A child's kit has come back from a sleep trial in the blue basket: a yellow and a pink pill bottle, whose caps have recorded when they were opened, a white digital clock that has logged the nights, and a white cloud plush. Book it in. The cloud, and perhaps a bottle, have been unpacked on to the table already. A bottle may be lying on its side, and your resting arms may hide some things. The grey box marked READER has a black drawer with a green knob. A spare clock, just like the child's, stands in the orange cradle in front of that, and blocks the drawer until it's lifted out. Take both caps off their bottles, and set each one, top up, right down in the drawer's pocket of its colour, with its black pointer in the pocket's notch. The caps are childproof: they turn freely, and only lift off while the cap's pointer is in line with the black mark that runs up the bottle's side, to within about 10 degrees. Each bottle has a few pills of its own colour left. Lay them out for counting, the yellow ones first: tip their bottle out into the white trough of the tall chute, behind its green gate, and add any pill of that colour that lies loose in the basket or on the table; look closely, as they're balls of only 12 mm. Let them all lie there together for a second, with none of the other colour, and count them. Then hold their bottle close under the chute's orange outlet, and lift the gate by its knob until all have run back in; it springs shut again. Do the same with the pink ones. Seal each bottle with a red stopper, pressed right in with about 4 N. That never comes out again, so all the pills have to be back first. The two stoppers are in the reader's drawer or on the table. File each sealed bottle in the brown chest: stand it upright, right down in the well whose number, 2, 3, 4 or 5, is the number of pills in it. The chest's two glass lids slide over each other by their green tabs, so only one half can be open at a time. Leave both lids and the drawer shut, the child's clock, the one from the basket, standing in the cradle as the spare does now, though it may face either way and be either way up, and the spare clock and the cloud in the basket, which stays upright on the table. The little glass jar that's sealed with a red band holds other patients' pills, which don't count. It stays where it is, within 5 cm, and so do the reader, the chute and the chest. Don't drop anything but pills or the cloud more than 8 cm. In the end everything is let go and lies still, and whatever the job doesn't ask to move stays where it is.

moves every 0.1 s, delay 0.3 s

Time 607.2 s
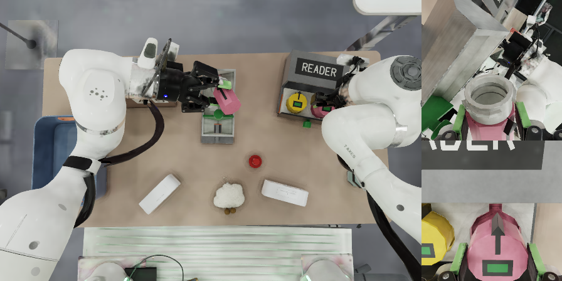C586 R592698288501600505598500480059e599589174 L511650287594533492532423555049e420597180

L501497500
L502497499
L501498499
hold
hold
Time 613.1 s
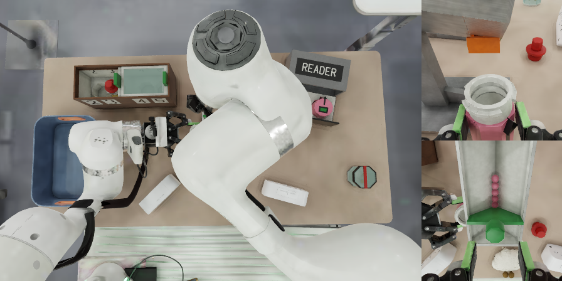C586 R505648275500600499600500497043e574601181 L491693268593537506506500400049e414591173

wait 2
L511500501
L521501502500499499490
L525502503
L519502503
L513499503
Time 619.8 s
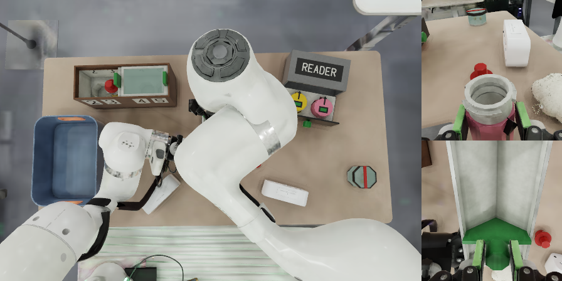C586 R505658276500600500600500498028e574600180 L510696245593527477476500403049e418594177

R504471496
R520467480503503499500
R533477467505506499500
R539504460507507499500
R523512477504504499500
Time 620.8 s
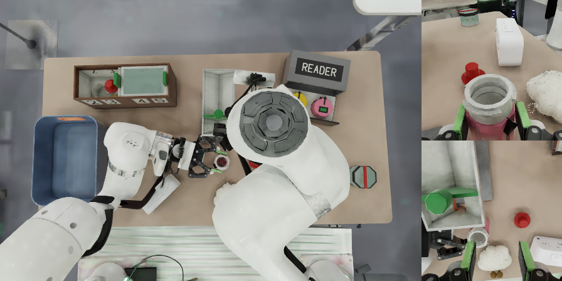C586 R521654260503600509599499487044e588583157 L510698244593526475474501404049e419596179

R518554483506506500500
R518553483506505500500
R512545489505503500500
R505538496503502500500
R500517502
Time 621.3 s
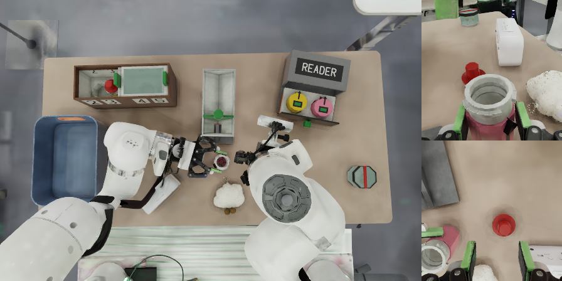C586 R534681247506598520597499475044e596579143 L510698244593526475473501404049e419596179

R499505503
R499496501
hold
hold
hold
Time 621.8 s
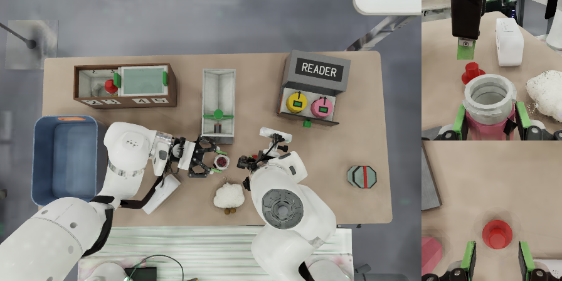C586 R536693245506597523596501473044e596579144 L510698244593526475473501404049e419596179

L500503500
L500506500
L500507500
L501506501
L501506501
L500506501
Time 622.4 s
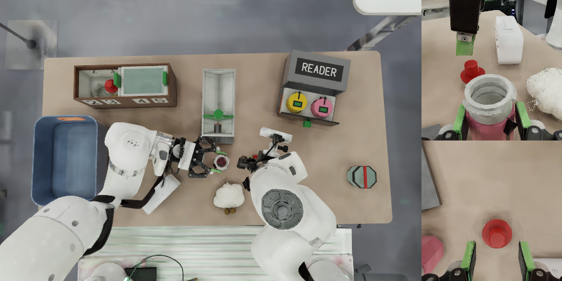C586 R536693245506597523596500473044e596579144 L510699244593526474473501404049e419597180

L500503500
L500503500
L500503500
L500503500
L500503500
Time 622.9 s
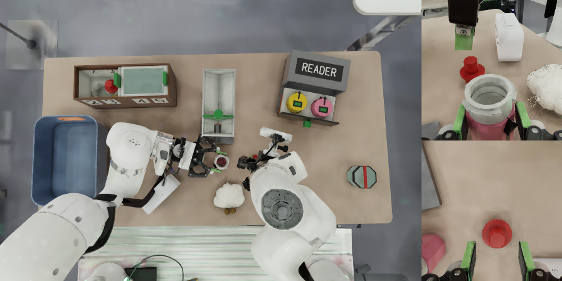C586 R536693245506597523596500473044e596579144 L511701244593526474473501404049e420598181

L500503500
L500500500
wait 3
R500510500
R501518500
R500521501
R499511502
R499506501
R499508500
R499511500
R499510501
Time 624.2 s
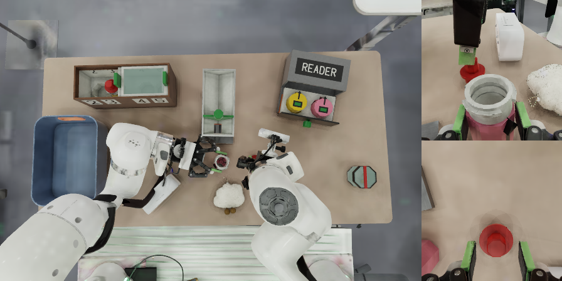C586 R537699245506597523596500473044e594580147 L511701244593526475473501404049e420598181

R500508501
R500508501
R499509501
R499506501500499500460
R500503500500499500460
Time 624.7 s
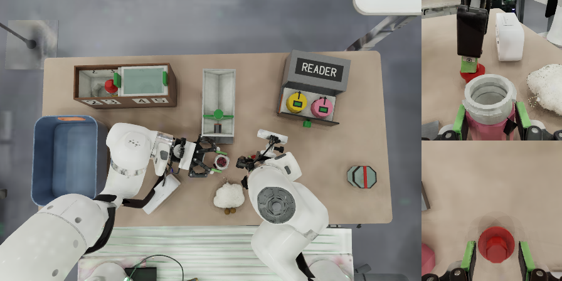C586 R537703245507597523596500473044e593580149 L511701244593526475473501404049e420598181

R500501500500500500460
R500501500500500500468
R500501500500500500477
R500501500500500500477
R499485497500500500477 L500500500500500499526
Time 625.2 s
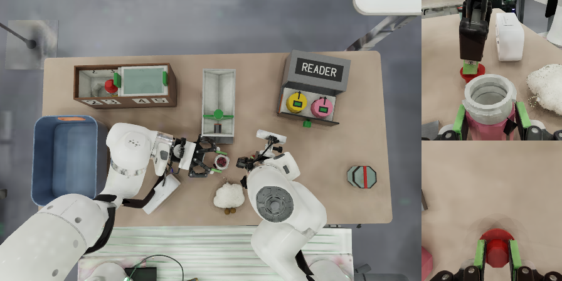C586 R537705245507597523596500473023e593580150 L511701244593526475473501404049e420598181

R498470494 L500499500500500499526
R492455477 L500499500500501500526
R487455463 L501498501500501500520
R476460458 L501498501500500500511
R471463463
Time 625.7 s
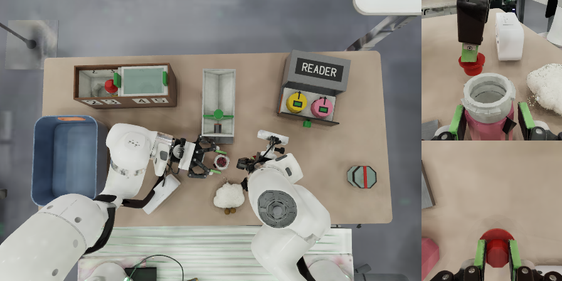C586 R536697243507597524596500473023e595579145 L510701244593526475474501404059e420598181

R456472477 L489486503
R447478489 L477473507
R449490503 L464465513496498505500
R458497510 L461469516493496509500
R479499508 L465476523489492517495
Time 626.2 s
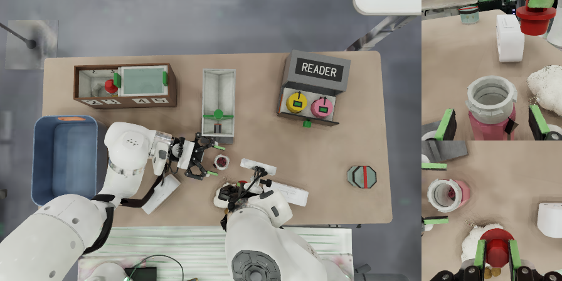C586 R519677226506597524596500474023e599578133 L508698245593526475474501404074e418596179

R494499501 L466481528486489523495
R502498498 L467482531486486524492
L466482530485484523500
L464484529487483522493
L465482530488482522500
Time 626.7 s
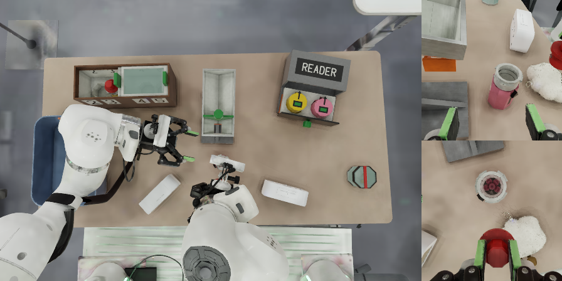C586 R505676228507597523596500473023e591579142 L489684257587547482492477403069e411588170

L466482531489480521493
L466483531490479521500
L465483531491477520493
L464482531492477520500
L464482531494476518493
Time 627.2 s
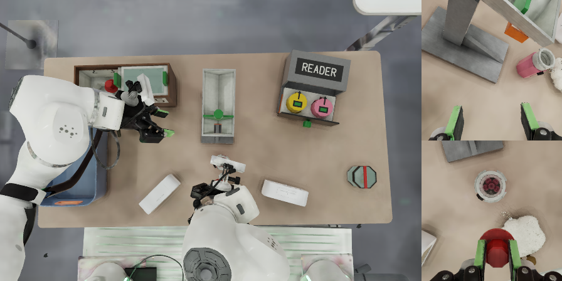C586 R505676228507597523596500473023e592579141 L469675274566575495538460416059e409586165

L465483532496474517500
L465485531498473517491
L466487531499473517495
L467493531500473516495
L467499530500473516500
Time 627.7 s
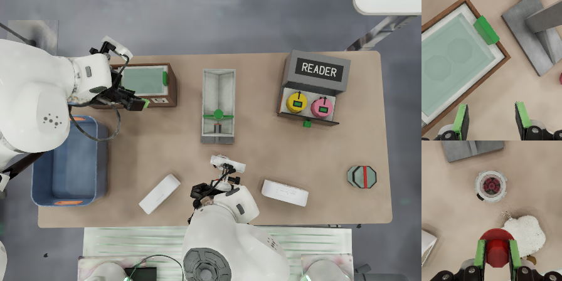C586 R505676228507597523596500473023e592579141 L450666290537592509582472450049e410587167

L473514524501476513500
L479525519503480511500
L488533510503489506500
L496532504501496502500
L498516501
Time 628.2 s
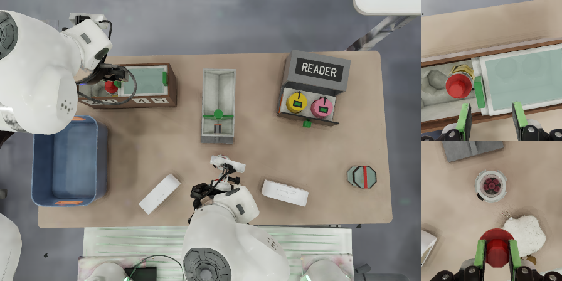C586 R505676228507597523596500473023e592579141 L433667304504598519600497495044e415591173

L499502502
L500495500
L500498499
hold
hold
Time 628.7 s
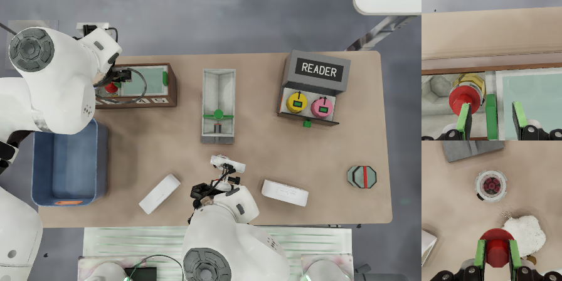C586 R505676228507597523596500473023e592579141 L431677306499598520600500502044e417593176

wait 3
R502502510500501500490 L489499500
R504504520 L478499499
R504506527 L471500499
R503505525 L474500499
R503504522500501500490 L475501499
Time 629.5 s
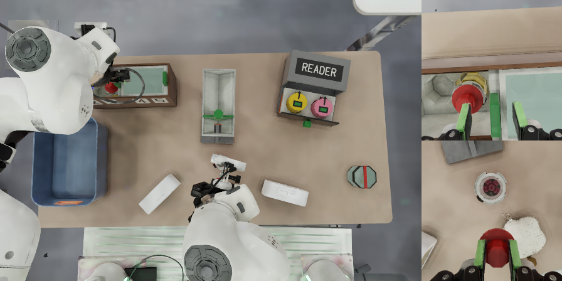C586 R506676230507597523596500472023e591579143 L428677306499598520600500503044e416593175

R504504523 L474501499
R503511519 L473501499
R502516515 L474500499
R501511507 L474500499
R501503503 L476500499
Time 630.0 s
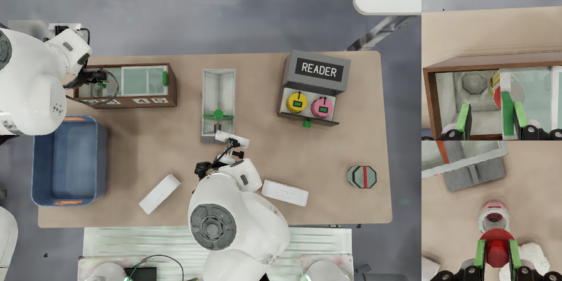C586 R508679242507597522596500471023e588581150 L414677306499598520600500503044e412591174

R500498499 L485500500
L489501500
L489501500
L486501500
L489500500
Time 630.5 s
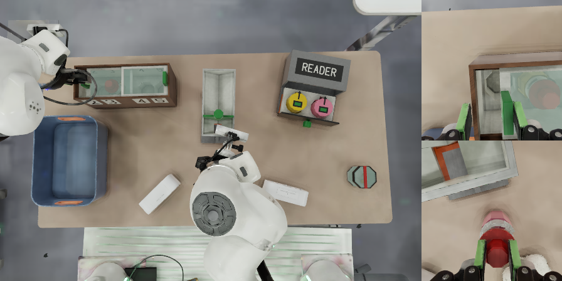C586 R508683245507597522596500471023e586582153 L403677306499598520600500503044e409591174

L494500500
L494500500
L492500500
L491500500
L493500500
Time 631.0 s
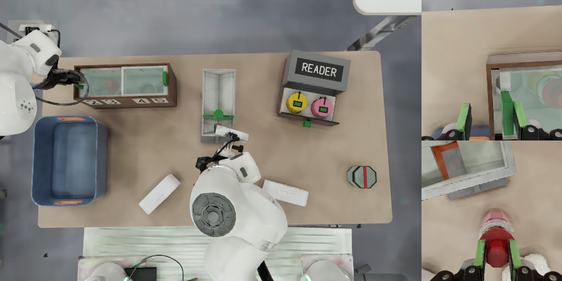C586 R508683245507597523596500471023e587582152 L398677305499598520600500502044e408591174

L496500500
L496500500
L496500500
L496500500
L496500500
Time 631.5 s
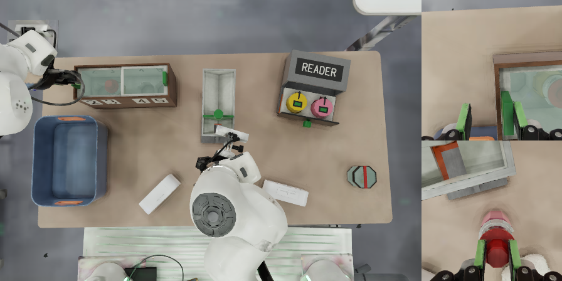C586 R508683245507597523596500471023e587582152 L396677305500598521600500502044e407591174

L496500500
L496500500
L496500500
R500503500 L496500500
R500506500 L497500500
R500506501 L497500500
R499506502 L497500500
R499507502 L497501500
R499507501 L498501499
R499507501
R499506501
R499506501
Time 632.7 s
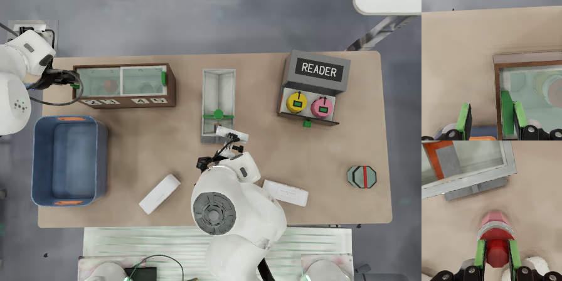C586 R508686245507597523596500471023e586582153 L395677306500598521600500502044e407591174

R499508500
R499510500
R499508501
R499506501
R499509501
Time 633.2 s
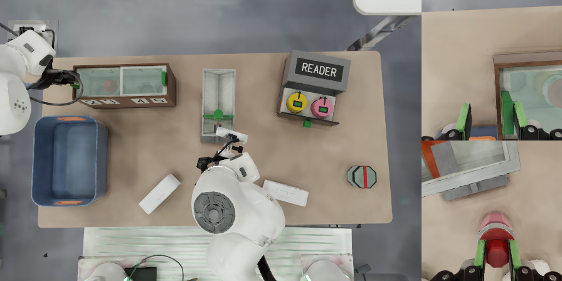C586 R508688245507597523596500471023e586583154 L395677306500598521600500502044e407591174

R499510501
R500500500
hold
hold
hold
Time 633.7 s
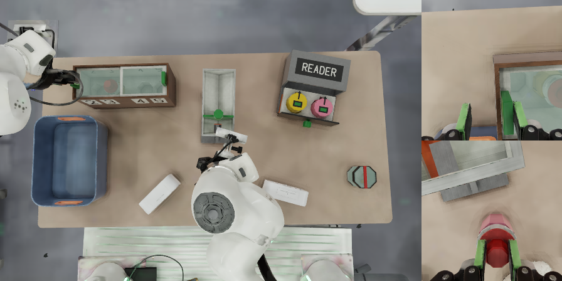C586 R508689245507597523596500471023e586583154 L395677306500598521600500502044e407590174

R500500500500500500521 L506486500
R500500500500500500521 L512471500
R500500500500500500521 L537465500
R500499500500500500515 L558475499
R503483499500500500506 L568485501
R506466499 L563483502
R532470497500499500500 L560481501
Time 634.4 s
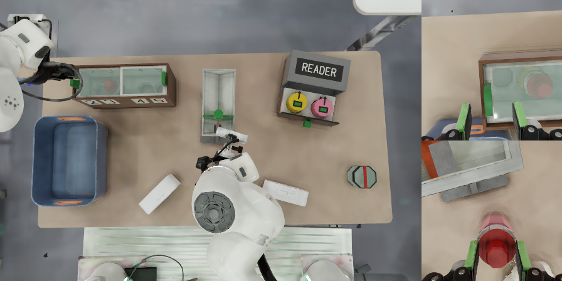C586 R508689245507597523596500471041e586582153 L404666306500598521600500502044e408590173

R555488496499498500500 L563482501
R569506501499498501500 L566486501
R564505504500497501500 L565488502
R560507511499497501506 L561505501
R560509517499498501506 L558520501
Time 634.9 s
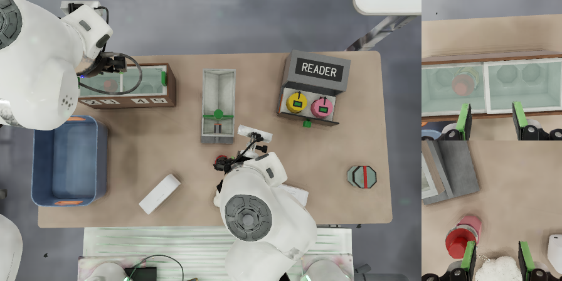C586 R525679244507597522596499472044e594579144 L438657306500598521600500502044e417592174

R558512526500498501505 L540537501
R555513530500497500500 L524541502
R550515536 L508539500
R548517542499498501500 L507534499
R534522538 L506517498
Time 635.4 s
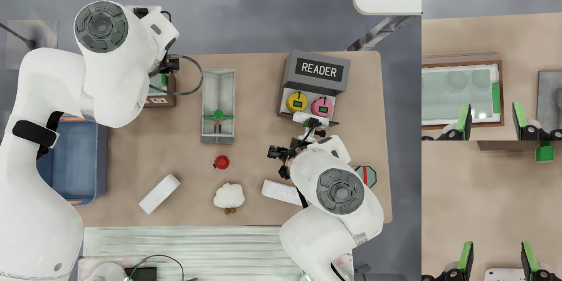C586 R558684253505598521597500477050e601578140 L465666307499598520600501502044e426600180

R524527531499498500500 L505504499
R509533520 L504496499
R504535515 L504498498
R500520507 L504500498
R499504503 L504500498
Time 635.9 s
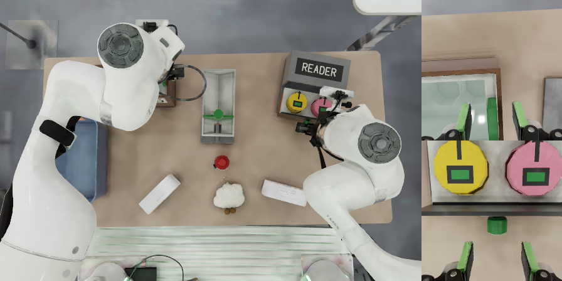C586 R578695271504598520598500480050e600580153 L466677308499598521600500502044e427601181

R500495500 L503500498
hold
hold
hold
hold
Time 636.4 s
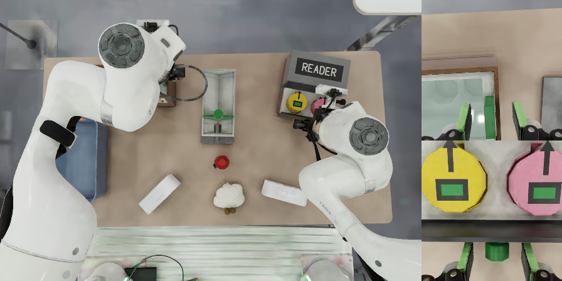C586 R578702273504598520598500480050e598582160 L466677307499598521600500502044e427601181

hold
R502500512 L489500500
R505500523 L478500500
R507501530 L470500500
R506501528 L473500500
R505499526 L476500500
R505499526 L475500500
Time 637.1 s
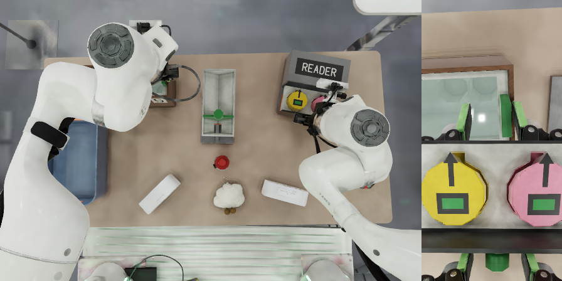C586 R579702279504598520598500480050e597584164 L460677307499598520600500503044e425599180

R506499528 L473501500
R506499528 L473501499
R505499523 L474500499
R504499517 L476500500
R502499509 L485500500
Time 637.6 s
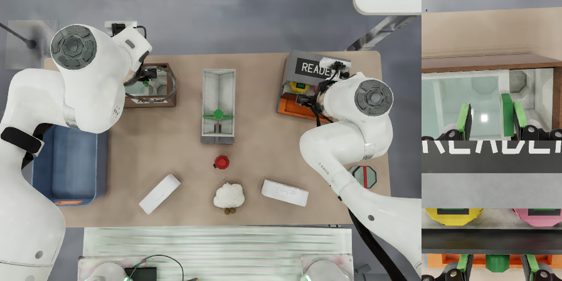C586 R582703294504598520598500480050e596589174 L447677307499598520600500503044e420595178

R502499506 L488500501
R501499505 L489500501
R501499505 L486500500
R501500504 L489500500
R501500503 L493500500
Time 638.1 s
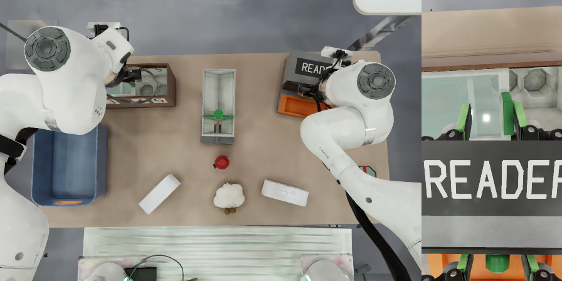C586 R583703300504598520598500480050e595593179 L437677306499598520600500503044e417593176

R501499503 L493500501
R501499503 L492500501
R501499503 L492500501
R501499503 L493500501
R501499503 L496500501
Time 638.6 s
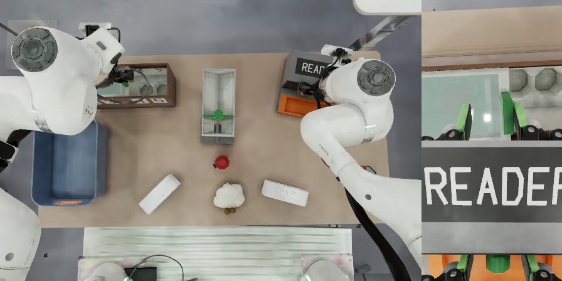C586 R584703301504598519598500480050e595593180 L433677306499598520600500503044e416593175

R501499503 L498500501
R501499503
R501499503
R501499503
R501499503
R501499503
R501499503
R501499503
R501499503
R501499503 L504486497500501500500
R501499503 L510472493500502500500
R501499503 L524475470499510501500
R501499503 L533490451498516501500
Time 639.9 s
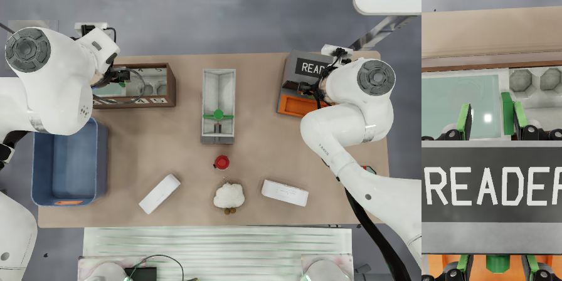C586 R584703301504598519598500480050e595593180 L431676306500598521600500502044e415592174

R501499503 L538503443499518499500
R501499503 L535501446500519499500
R501499503 L538501449500520500500
R501499503 L543502451500520500500
R501499503 L546502455500519499500
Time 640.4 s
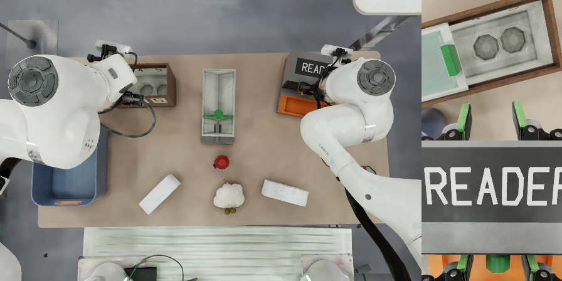C586 R584703301504598519598500480050e595593180 L445669287505598519597500478044e412584161

R501499503 L547502457501519499500
R501499503 L552502461501520499500
R501499503 L554503464500520499500
R501499503 L556502469500519499500
R501499503 L557502473501519499500
